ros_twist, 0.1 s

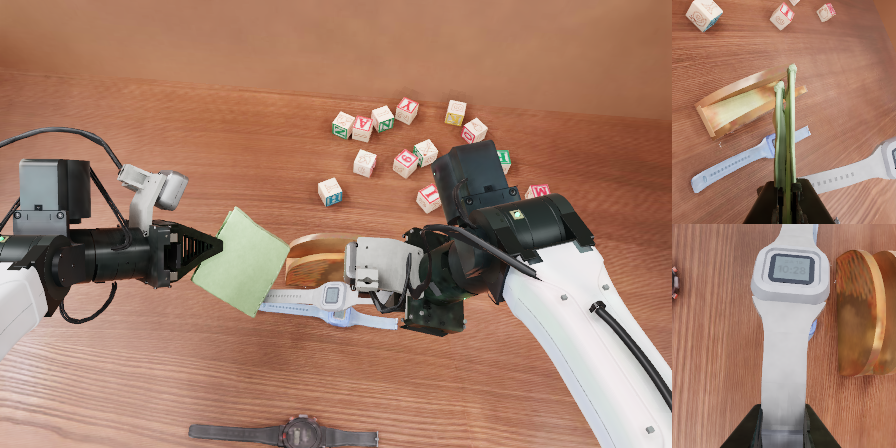R 305 -69 188, 9 44 -89, 99 4 12, 16. L 347 150 187, 42 -75 -51, -40 -66 64, 5. Camera 40 -17 805, 50 3 -87, 10 -99 2

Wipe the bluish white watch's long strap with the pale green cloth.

right_twist: {linear: {x: 0.000, y: 0.000, z: 0.000}, angular: {x: 0.00, y: 0.00, z: 0.00}}
right_gripper: {position: 0.000}
left_twist: {linear: {x: 0.031, y: 0.084, z: -0.047}, angular: {x: 0.03, y: -0.05, z: 0.01}}
left_gripper: {position: 0.000}
